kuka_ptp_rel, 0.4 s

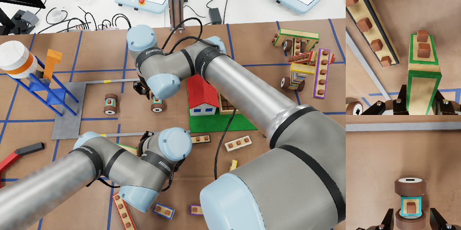R joints 117 -47 70 -114 -90 25, 612 86 75, 0 0 -100, 3 -100 0, 48. L joints -121 -104 -122 -51 119 69, 386 143 69, 15 46 -88, -98 21 -5, 32. Camera 192 -19 828, 41 5 -91, 0 -100 -5

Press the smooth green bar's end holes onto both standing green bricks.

R: GRIP(48.3)
L: PTP_REL {A1 -0.38, A2 0.89, A3 0.84, A4 -1.96, A5 -0.05, A6 -0.44}
L: GRIP(0.1)
